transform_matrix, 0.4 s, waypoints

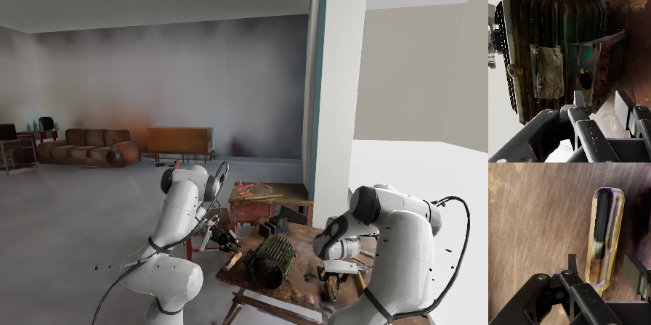R 591 -144 29, 2 0 -100, -29 96 -1, 52. L 570 322 118, 9 -90 -42, 2 42 -91, 37. Camera -499 -203 840, 89 41 -22, 42 -91 0
right matrix: -0.955 -0.295 0.025 0.591 -0.295 0.956 -0.003 -0.144 -0.023 -0.010 -1.000 0.029; gripper: 0.052
left matrix: -0.995 0.019 0.095 0.570 -0.078 0.422 -0.903 0.322 -0.057 -0.906 -0.419 0.118; gripper: 0.037

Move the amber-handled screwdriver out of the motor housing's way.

right matrix: -0.961 -0.274 0.025 0.592 -0.274 0.962 -0.006 -0.143 -0.023 -0.012 -1.000 0.021; gripper: 0.051
left matrix: -0.995 0.021 0.096 0.570 -0.078 0.423 -0.903 0.322 -0.059 -0.906 -0.420 0.118; gripper: 0.038
